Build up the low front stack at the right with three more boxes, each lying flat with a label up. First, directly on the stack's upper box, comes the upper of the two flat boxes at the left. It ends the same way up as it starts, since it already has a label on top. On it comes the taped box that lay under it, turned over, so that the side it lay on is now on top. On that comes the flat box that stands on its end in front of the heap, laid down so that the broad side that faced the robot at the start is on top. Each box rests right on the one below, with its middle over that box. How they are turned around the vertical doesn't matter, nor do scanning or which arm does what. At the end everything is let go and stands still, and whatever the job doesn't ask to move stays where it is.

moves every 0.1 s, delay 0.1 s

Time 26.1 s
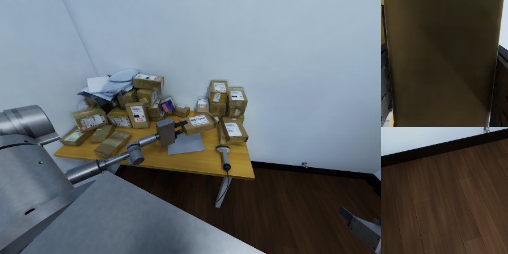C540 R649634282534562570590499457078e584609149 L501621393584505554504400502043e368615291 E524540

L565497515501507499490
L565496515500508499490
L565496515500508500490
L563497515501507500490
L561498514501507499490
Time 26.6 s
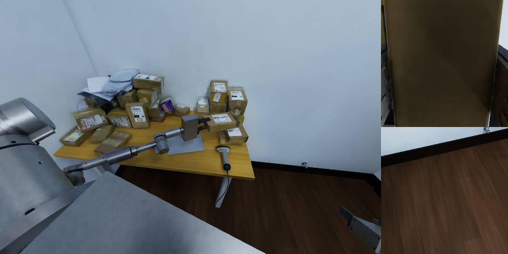C540 R649634282534562570590499457078e584609149 L535622400590505543504400502043e388619317 E524540

L549503509501504499490
L538507506
L525506502
L515504500e513500505
L507501499
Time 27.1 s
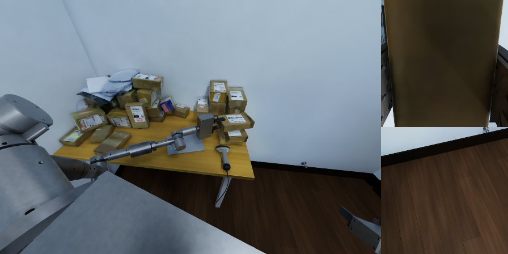C540 R649634282534562570590499457078e584609149 L555625403592504538504400501043e405619328 E524540

L502499500
hold
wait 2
L500502500500501500490e498497505
L500505500e498497505
L501511500
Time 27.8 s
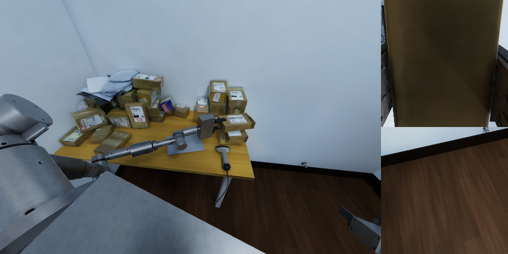C540 R649634282534562570590499457078e584609149 L556626403593503538503400501043e406619329 E524540

L501515499
L500513499
L500509500
L500506500
L500503500
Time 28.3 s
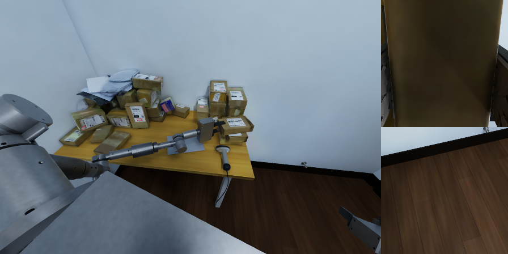C540 R649634282534562570590499457078e584609149 L556631403593503538503400501043e407619329 E524540

hold
hold
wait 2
L500500500500500500527
L500500500500500500527
L500500500500500500520
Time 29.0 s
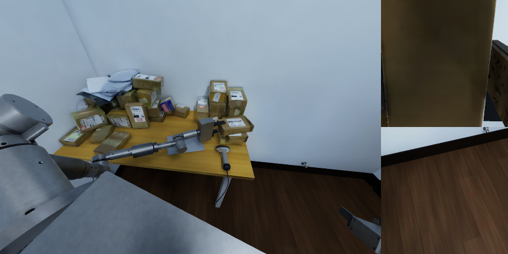C540 R649634282534562570590499457078e584609149 L556632403593503538503400501059e407619329 E524540

hold
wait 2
L495500498
L489499496
L477497491
L467496486
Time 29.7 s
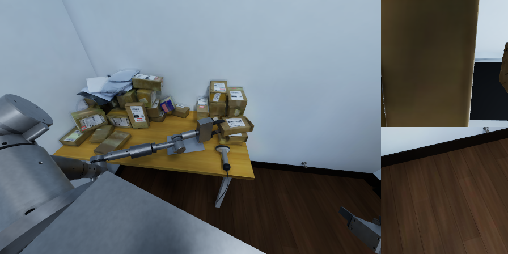C540 R649634282534562570590499457078e584609149 L553630402593502537502400501069e403619327 E524540

L461486485500500501509
L459475484500500501509
L460467485
L462464486
L473473490
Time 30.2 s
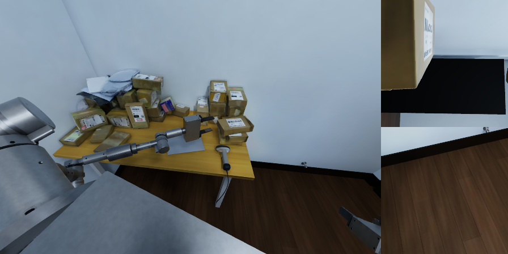C540 R649634282534562570590499457078e584609149 L534618393593503537503400501077e384616321 E524540

L483485494
L492494498
L497498500
hold
hold
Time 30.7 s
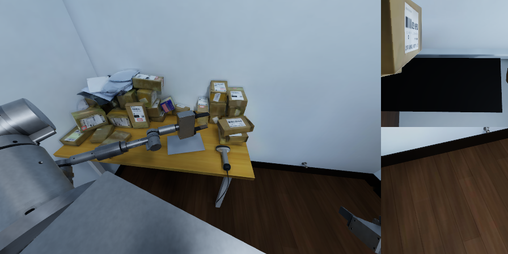C540 R649634282534562570590499457078e584609149 L528611391593503537503400500077e376614318 E524540

hold
L494503503498499500500e497499498
L476511511494495502500e488498489
L451523520490490505500e477495476
L425532526487486507500e467491463
L401539526483482509500e460485453
L382541521480479511500e456478445
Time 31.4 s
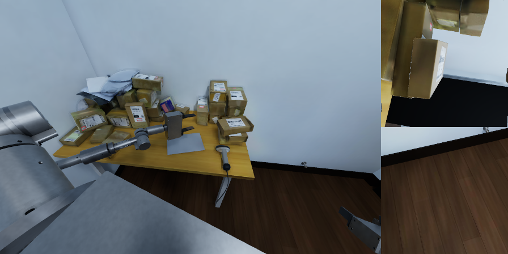C540 R649634282534562570590499457078e584609149 L503622401585517550509402519077e366610307 E524540

L366540513480476513500e456469439
L356534502480475513500e458460435
L352524489481475514500e462453435
L355512477482474515500e468446437
L365501468485476515500e475443443
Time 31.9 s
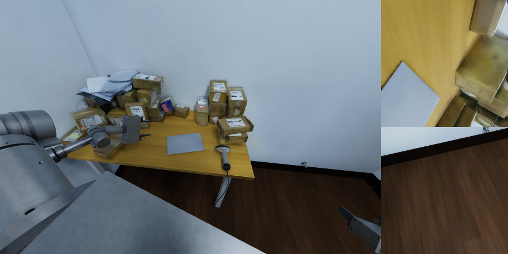C540 R649634282534562570590499457078e584609149 L431637404549555568512419557077e345592276 E524540

L380492464487479515500e482443449
L398485463488481513500e489447459
L420481467491484511500e494454468
L443484474494489509500e497465477
L468490484496494506500e499479487
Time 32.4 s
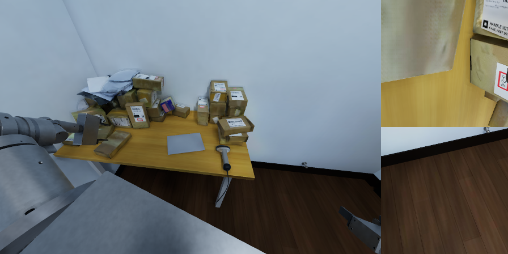C540 R649634282534562570590499457078e584609149 L378631387510576565506435576077e337567254 E524540

L488496493498497502500e499492496
L498499498
hold
hold
hold
L502502504500501500460
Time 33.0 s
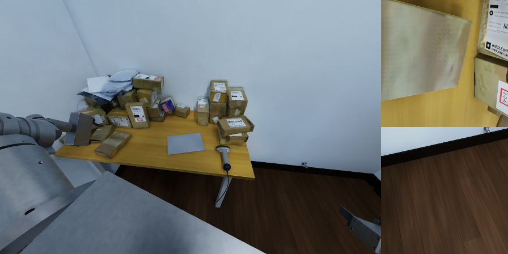C540 R649634282534562570590499457078e584609149 L372630385505578563505437577077e336563253 E524540

L504504508500502500460
L507508518501503500460
L511512525501505500460
L514513530501506500471
L515514532501506500493
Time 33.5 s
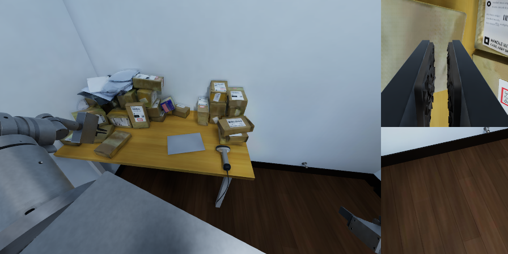C540 R649634282534562570590499457078e584609149 L376634393508577563509436577003e334566261 E524540

L516514532501506500500
L516514532500506500500
L515514532500506500500
L515514533501506500500
L515514532501506500500
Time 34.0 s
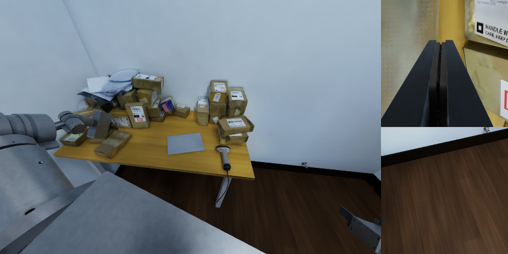C540 R649634282534562570590499457078e584609149 L383642409514577562518436575000e333572280 E524540

L515514531501506500500
L510515522501504500500
L506517513
L503519506
L503519503
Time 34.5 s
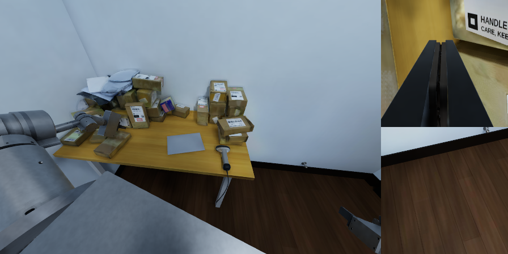C540 R649634282534562570590499457078e584609149 L388650420518576562523435573000e335577291 E524540

L499511493
L496503485
L493501477
L491501472
L489501469
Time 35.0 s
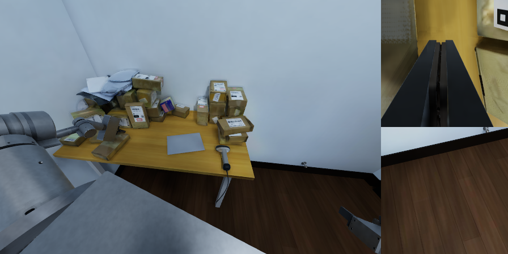C540 R649634282534562570590499457078e584609149 L387654414519576562523435572000e335578285 E524540

L489501468
L489502468
L489502468
L493485482
L498469495
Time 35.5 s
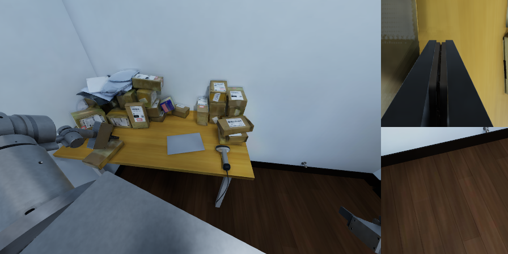C540 R649634282534562570590499457078e584609149 L382653399519576562523435573000e335572269 E524540

L494468488504498500540
L489476475507497499540
L481488454511493498540
L474494441515491498540
L472498434516490497527
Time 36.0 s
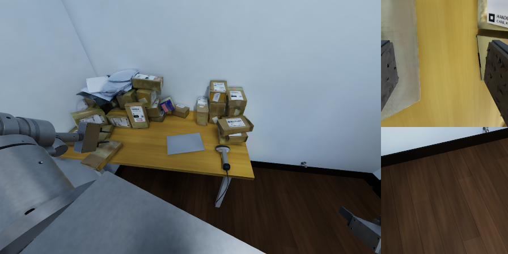C540 R649634282534562570590499457078e584609149 L376640386516566573517425564061e342565246 E524540

L472497434516490497506
L472497434516490497500
L472497434516490497500
L477506444516493497500
L482515455517497498500
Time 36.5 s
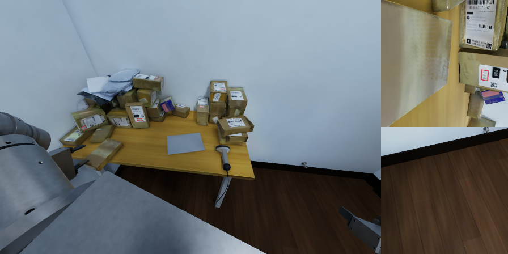C540 R649634282534562570590499457078e584609149 L363639353506539592503408539078e369556213 E524540

L492528473518502498500
L498538487519506499500
L502530496515506499500
L503519500509504499500e497533515
L502508501504502499500e502517506
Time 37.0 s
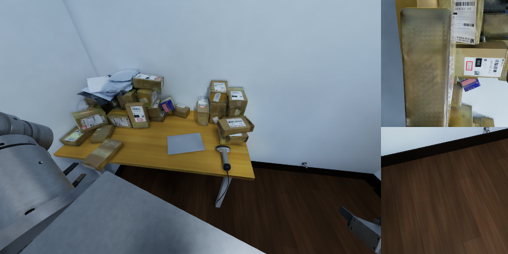C540 R649634282534562570590499457078e584609149 L359653342512511599502401511078e370570217 E524540

L501503501
hold
hold
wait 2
L501501504501500500500
L503502508
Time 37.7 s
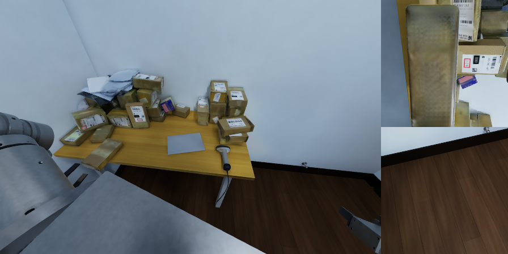C540 R649634282534562570590499457078e584609149 L359654343513508599501400508078e370575218 E524540

L505503516503500500500
L506504522504499500500
L506503524503500500500
L504502522
L502501518
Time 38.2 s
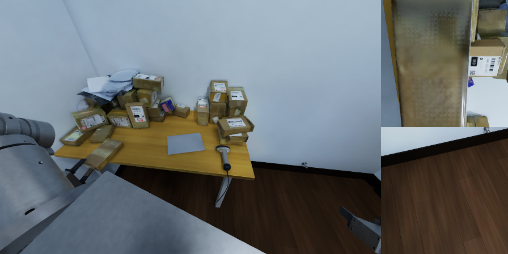C540 R649634282534562570590499457078e584609149 L362656352513504599501400503078e370581222 E524540

L502500516
L501500511
L501500507
L501500504500500500460
L501500501500500500460
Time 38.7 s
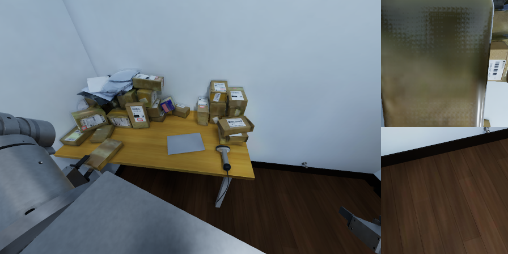C540 R649634282534562570590499457078e584609149 L362657357513504599501400504069e369584225 E524540

L500500500500500500460
L500500500500500500460
L500500500500500499461
L500500500500500500461
L500500500500500500461
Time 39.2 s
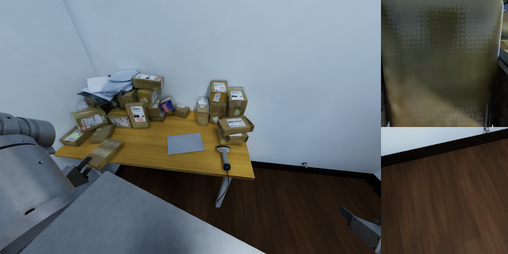C540 R649634282534562570590499457078e584609149 L362656358513503599501400503040e369584225 E524540

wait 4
L500496500501500500490
L500491500
L503480502502501501490
L505470503503502502490
L520461510502506509490
L533455516500510516490
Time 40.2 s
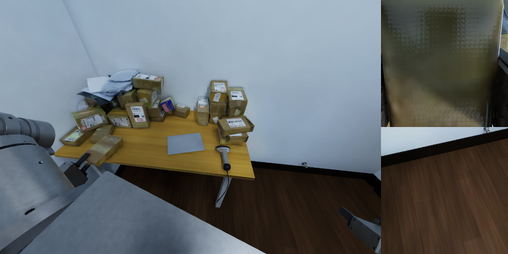C540 R649634282534562570590499457078e584609149 L365647359516501599505400501040e369580223 E524540

L541456517500512520490
L545462516501512522490
L552471514504512524490
L557478511507513525490
L560482510508513526490
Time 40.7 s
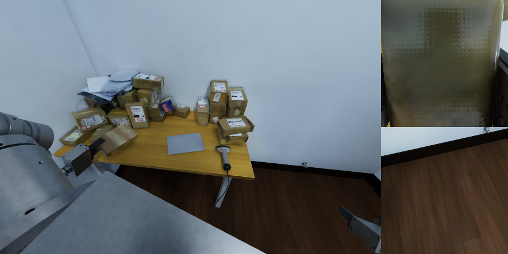C540 R649634282534562570590499457078e584609149 L389628367535508593544411491040e366572220 E524540

L562484511509513527490
L563485511509513527490
L563485510509513528490
L563485510510512527490
L563485510511511527490
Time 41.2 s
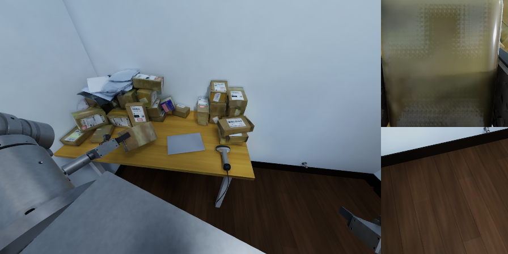C540 R649634282534562570590499457078e584609149 L422620372551516585577447464040e364577225 E524540

L564486509512511526490
L564487509513511526490
L564487508515510526490
L565487508516510525490
L566489507517509524490
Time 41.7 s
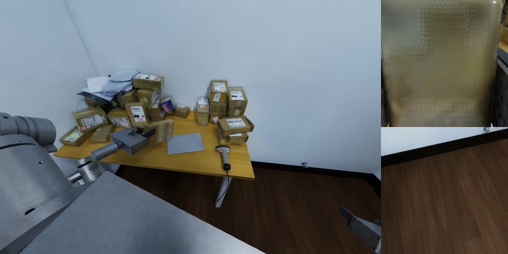C540 R649634282534562570590499457078e584609149 L455615376556523579582500442040e360591242 E524540

L566489506519509523490
L567489505520509522490
L567490505522509522490e518537574
L567491505524509520490
L567492504525509520490
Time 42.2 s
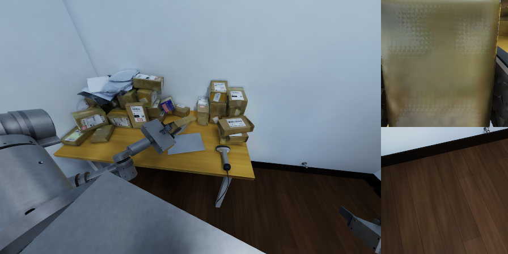C540 R649634282534562570590499457078e584609149 L489611379559519578560553441040e365611276 E524540

L566493503524507519490
L566493503523507518490
L566494503521507517490e544513557
L564495504520506516490e545508554
L563495504519505514490
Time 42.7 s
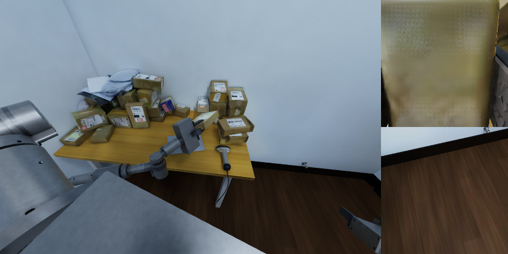C540 R649634282534562570590499457078e584609149 L523610381565509576529589465040e387622304 E524540

L562496503517504513490
L560498503515503511490
L559499503513502509490
L557499502511501508490
L555501502510501508490
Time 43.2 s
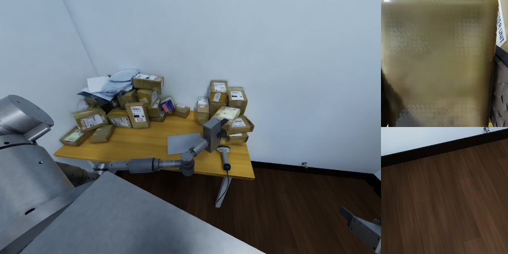C540 R649634282534562570590499457078e584609149 L554610383568502574507599490040e412623321 E524540

L543507502508501505490
L530515502505500503490
L517514501502500502490
L509509500e507496505
L504504500e502497505
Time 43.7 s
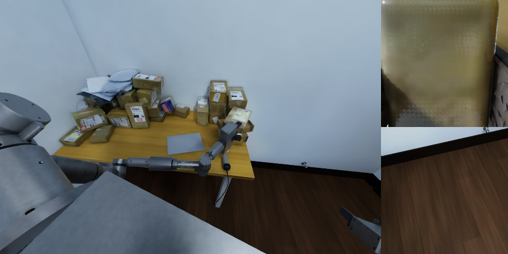C540 R649634282534562570590499457078e584609149 L571616383568501573500600499040e428620325 E524540

hold
hold
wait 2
L500502500
L499504500
L499509501
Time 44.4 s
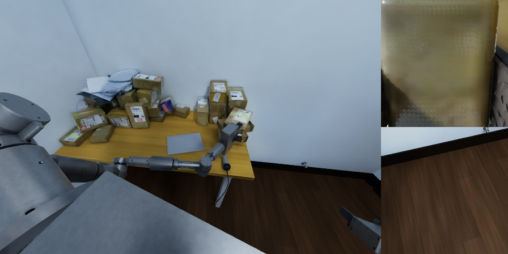C540 R649634282534562570590499457078e584609149 L572617383568500573500600499040e429620326 E524540

L499514501
L500512500
L500509500
L500505500
L500503500
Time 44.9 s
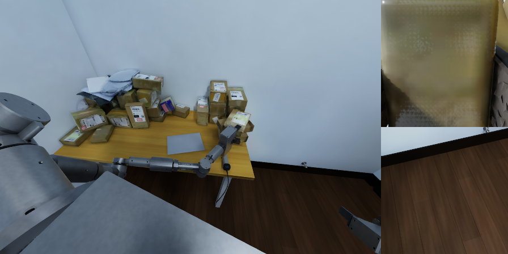C540 R649634282534562570590499457078e584609149 L571622384568500574500600500040e428620326 E524540

hold
hold
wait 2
L500500499500500500522
L500500500500500500522
L500500500500500500516
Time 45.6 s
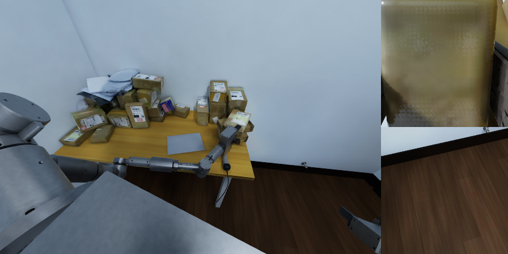C540 R649634282534562570590499457078e584609149 L571622384568500573500600500053e428620326 E524540

hold
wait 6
L496500495
L491500490
L481499481
L473498474498501500500
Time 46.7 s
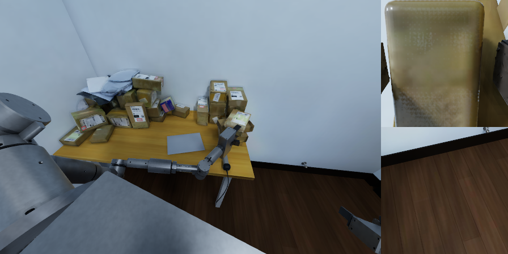C540 R649634282534562570590499457078e584609149 L568622380568500573500600500061e425621324 E524540

L462486478487504499508
L455473484478506498508
L450468493474505497500
L448469497473505498500
L445474505475502500500
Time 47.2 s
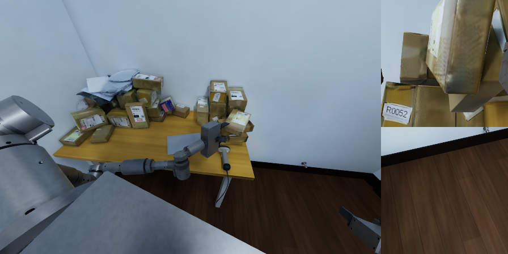C540 R649634282534562570590499457078e584609149 L547611371574520564501595469069e404622320 E524540

L444480513478500501500
L443485520480498503500e459472530
L441488524482497504500e459467531
L440488525483496505500
L440488526482496505500
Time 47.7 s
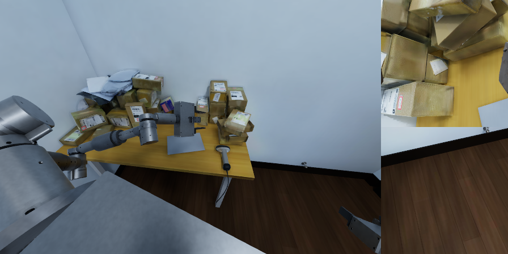C540 R649634282534562570590499457078e584609149 L517602380571547552498575434069e383609333 E524540

L441488526482496505500
L440488526482496505500
L441488526483496505500e463457512
L441489527483495506500e466457510
L441491528484495507500
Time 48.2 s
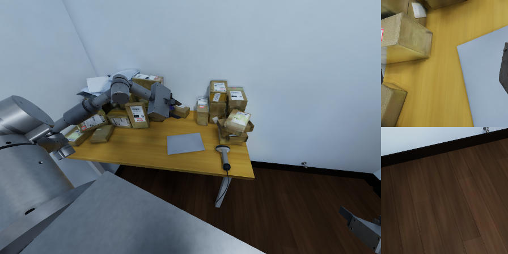C540 R649634282534562570590499457078e584609149 L486597394562569537497549413069e364590341 E524540

L442491528485496507500
L443493529485496509500
L444494530485496510500
L445496532487496512500
L445498533489496513500
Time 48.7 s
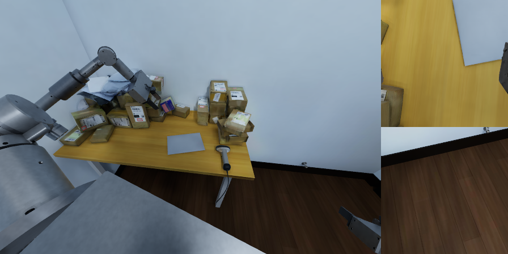C540 R649634282534562570590499457078e584609149 L455594409546587519498522402069e358573348 E524540

L447502535490497516500
L448504537491498519500
L450505538493499520500
L451506539493499520500
L464511532495499514500
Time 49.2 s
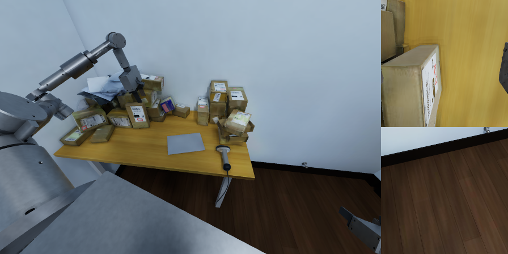C540 R649634282534562570590499457078e584609149 L427597429514599504498504400069e364558359 E524540

L476515525498499507500
L487515515499499503500
L494511508
L498505503
hold
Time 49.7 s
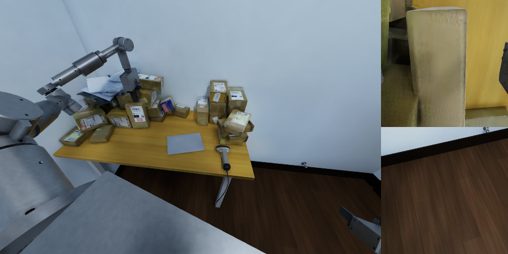C540 R649634282534562570590499457078e584609149 L417603438504600501499501400069e371556364 E524540

hold
hold
L501506500
L501512500
L500518500500499500500
L500522500
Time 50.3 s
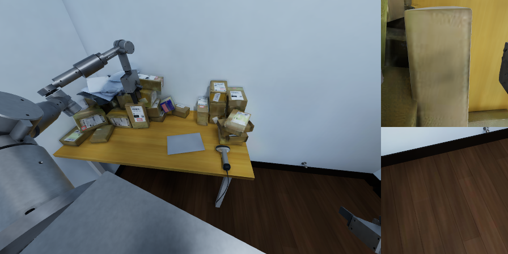C540 R649634282534562570590499457078e584609149 L417607439504600501500501400069e371557363 E524540

L501523499
L501522499
L500516500
L500510500
L500504500500500500460
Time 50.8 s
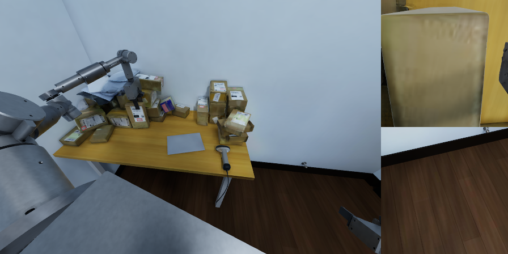C540 R649634282534562570590499457078e584609149 L418617439504600501500501400069e370561362 E524540

L500501500500500500460
L500500500500500500460
L500500500500500500460
L500500500500500500460
L500500500500500500460
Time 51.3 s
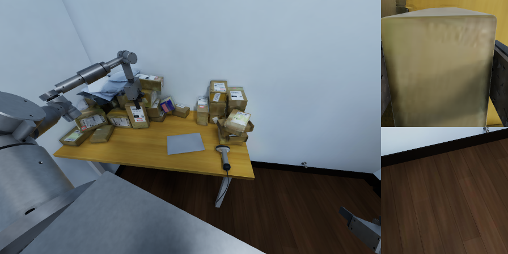C540 R649634282534562570590499457078e584609149 L418617439504600501500501400048e370561362 E524540

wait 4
L500496498
L500493496
L504484489499498499490
L508476483498497497490
L521468476494493492490
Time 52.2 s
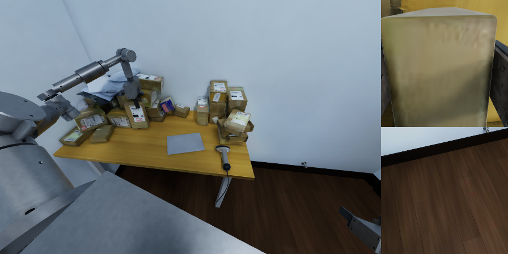C540 R649634282534562570590499457078e584609149 L419613435505600499502499400048e369561361 E524540

L533464470490488488490
L542468473487485484490
L545474478485483481490
L547479482484480479490
L549482485483479478490
